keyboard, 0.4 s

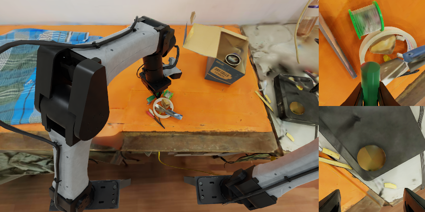R 552 418 233, 1 100 2, 73 1 -69, 65. L -2 493 274, 8 98 -18, 60 -19 -78, 16. Camera 567, 1 91 41, 100 -2 0

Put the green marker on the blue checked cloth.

R> f2 L> a1 r1 w1 x16
